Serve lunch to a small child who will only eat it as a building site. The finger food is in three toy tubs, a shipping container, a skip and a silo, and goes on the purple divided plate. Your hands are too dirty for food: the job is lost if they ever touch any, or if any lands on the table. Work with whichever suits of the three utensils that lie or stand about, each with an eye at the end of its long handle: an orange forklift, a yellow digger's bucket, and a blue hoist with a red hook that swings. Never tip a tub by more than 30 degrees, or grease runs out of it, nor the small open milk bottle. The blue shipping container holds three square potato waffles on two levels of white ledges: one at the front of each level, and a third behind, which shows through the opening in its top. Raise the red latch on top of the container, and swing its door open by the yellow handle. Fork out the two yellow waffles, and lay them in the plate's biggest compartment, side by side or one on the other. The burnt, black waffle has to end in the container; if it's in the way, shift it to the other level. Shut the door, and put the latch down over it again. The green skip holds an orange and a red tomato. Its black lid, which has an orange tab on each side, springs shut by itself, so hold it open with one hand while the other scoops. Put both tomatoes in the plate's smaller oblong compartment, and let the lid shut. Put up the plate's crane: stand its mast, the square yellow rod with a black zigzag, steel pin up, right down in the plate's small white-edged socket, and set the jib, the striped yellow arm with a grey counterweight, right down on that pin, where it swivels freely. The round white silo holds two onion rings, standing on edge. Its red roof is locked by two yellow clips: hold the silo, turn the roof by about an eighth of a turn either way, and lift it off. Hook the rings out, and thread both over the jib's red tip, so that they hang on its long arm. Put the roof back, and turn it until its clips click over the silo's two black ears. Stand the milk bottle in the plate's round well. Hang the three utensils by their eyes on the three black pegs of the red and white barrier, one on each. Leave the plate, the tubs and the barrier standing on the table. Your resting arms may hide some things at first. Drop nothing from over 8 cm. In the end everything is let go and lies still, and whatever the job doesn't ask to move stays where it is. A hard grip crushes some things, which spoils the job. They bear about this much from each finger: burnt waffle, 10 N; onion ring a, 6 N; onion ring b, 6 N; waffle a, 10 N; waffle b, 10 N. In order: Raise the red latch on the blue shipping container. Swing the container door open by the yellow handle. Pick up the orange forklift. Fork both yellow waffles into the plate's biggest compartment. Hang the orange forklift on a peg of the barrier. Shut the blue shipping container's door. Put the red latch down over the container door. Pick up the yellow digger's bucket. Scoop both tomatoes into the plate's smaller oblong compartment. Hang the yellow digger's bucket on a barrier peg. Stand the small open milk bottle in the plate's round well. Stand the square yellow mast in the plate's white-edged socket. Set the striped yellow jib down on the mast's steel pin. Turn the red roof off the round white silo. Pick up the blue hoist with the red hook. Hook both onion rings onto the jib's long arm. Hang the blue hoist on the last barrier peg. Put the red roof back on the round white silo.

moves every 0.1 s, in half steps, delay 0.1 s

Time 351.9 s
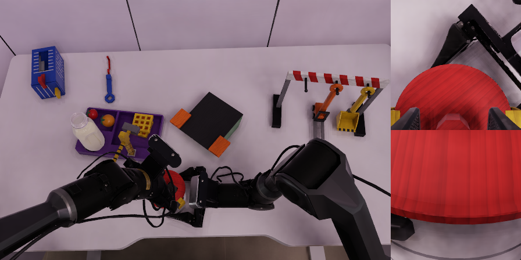C564 R478709302407535509511503599085 L478684308530591528570499429042

R497502505499502498485 L494508500
R497502505499502498492 L497508500
R497502505499502498492 L498504501
R497502505499502498492
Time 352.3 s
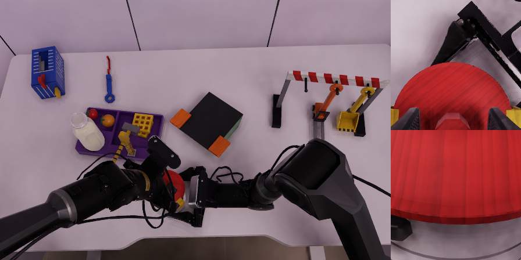C564 R478709303407535509511503599085 L478685308530591528570499429042

R498502504
R498502504
R500502503
R498502504
R498502504
R501502504
hold
R500502503
hold
hold
R501502504
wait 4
L500500497
L499502493
L500500494
hold
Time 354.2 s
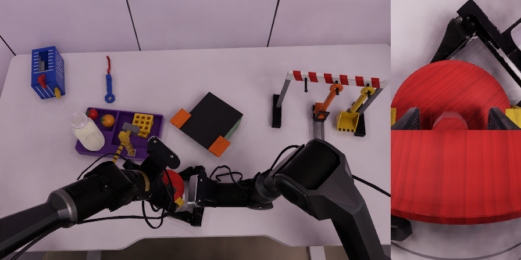C564 R477709303407535509511503599085 L477686307529591528571499429042

L502496499502500499460
L503496497500500497460
L503496497500500497473
L505498496499498498481
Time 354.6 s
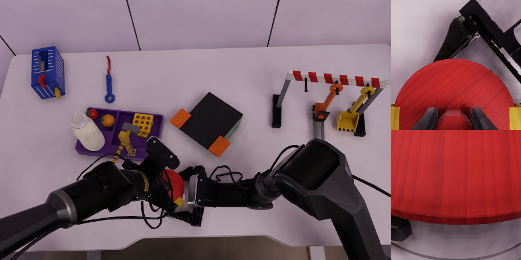C564 R477709303407535509511503599085 L477685308529591529570500429019

L505498496499498498481
L505498496499498498481
L505498496499510498490
L505500496499520498490
L505500496500530497490
L505502496502536499490
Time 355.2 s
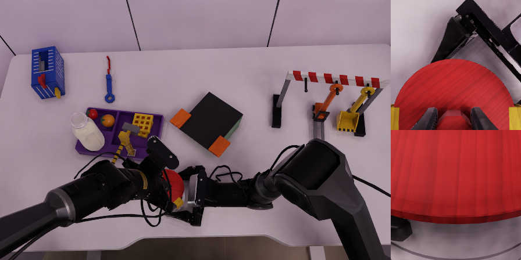C564 R477709303407535509512504599085 L477685308532591526565499424019

L505502496500538500490
L505502496500536500490
L503502495498536501490
L505502493498538501490
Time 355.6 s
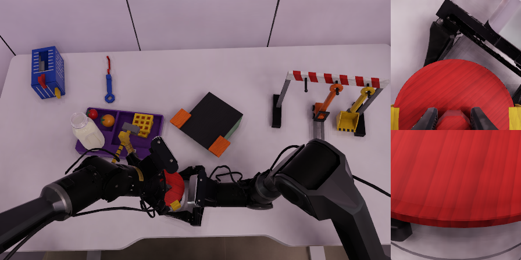C564 R477709303407536509511503599085 L478685307537591520548500412019

L505502493498538501490
L505500493498538501490
L503502495497540503490
L503502495497540503490
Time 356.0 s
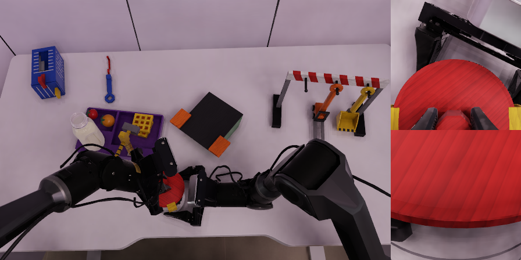C564 R477709303407536509511503599085 L478685307540591513530500405019

L503502492497540500490
L503500492498540501490
L503500492498540501490
L502500493498538501490
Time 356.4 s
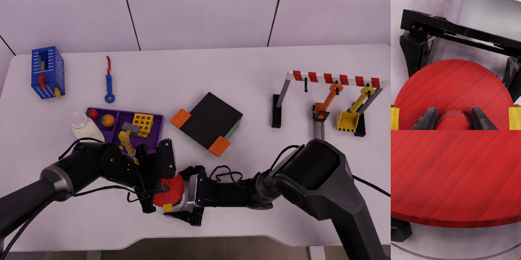C564 R477709303407536509511503599085 L478685307541591503508500400019

L502502493497526500490
L503502495497516500490
L503488495497506500490
L503476495
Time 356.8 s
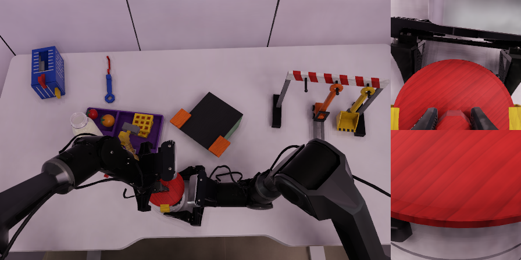C564 R477709303407536509511503599085 L478685306542591500500500400019

L502460496497498500490
L505446496
L505454496
L505468496
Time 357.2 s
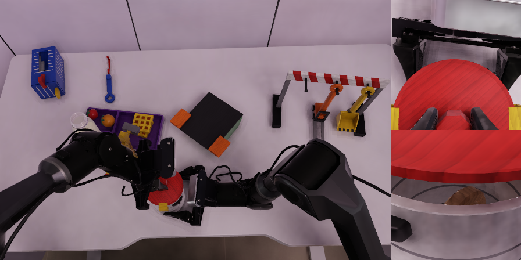C564 R477709303407536510511504599085 L478681307541591500502499400019

L506480495
L506484495
L507482496
L507482496
L506482498
L507482496
L507482496
L507482496
L507482496
L507482496
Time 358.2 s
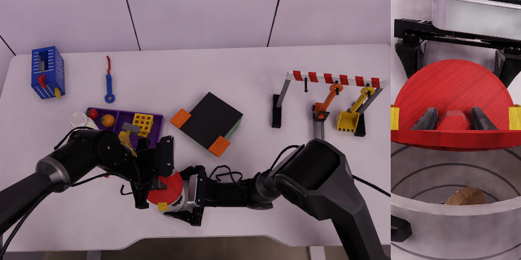C564 R477709303407536510512504599085 L478680306541591500502499400019

L506486498
L503492497
hold
hold
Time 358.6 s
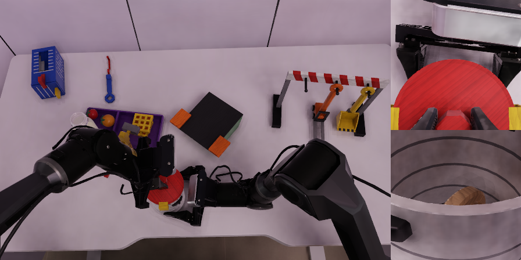C564 R477709303407536510512504599085 L478679306541591500501499400019

hold
R500500500500500500516
R500500500500500500515
R521490497501500502510
R539474495
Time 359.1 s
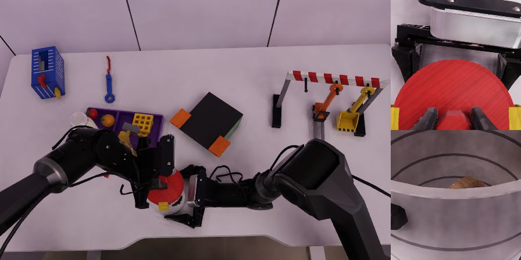C564 R480711302408539509513506599099 L478679306541591500501499400019

R554464495504498505500
R560454495507498508500
R558450497508496509500
R557452495508496509500
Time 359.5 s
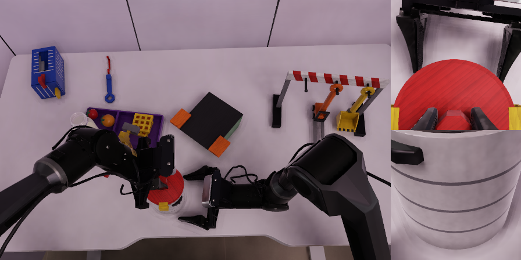C564 R491708301409540510514508599099 L478679306541591500501499400019

R534460497508496509500 L475486508506490498490
R514468498508496509500 L449474515512482495490
R500474500508496509500 L448478514510484496490
R496476501509496508500 L441480515510482496490
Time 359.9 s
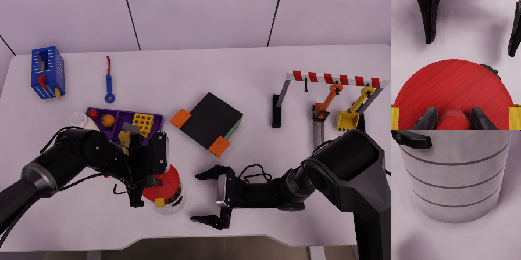C564 R494707301409540509513508599099 L473674308544590508509504400019

R496476501509498508500 L434478515513480497490
R496476501509498508500 L428474515514478495490
R494476502508498509500 L425472515516476497490
R495476504508498509500 L424472516519476497490
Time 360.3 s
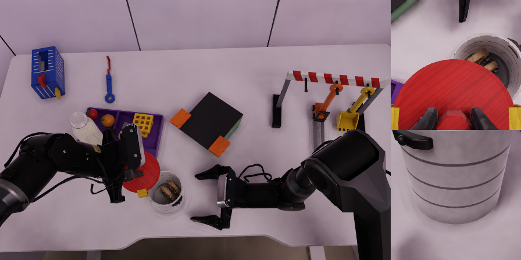C564 R494706301409539509513507599099 L462668312544587521521513403019

R495476504507498508500 L431476515517478498490
R497478503507498508500 L428478515516476500490
R497478503507498508500 L424480516514474501490
R496480501507498508500 L428484515513476502490
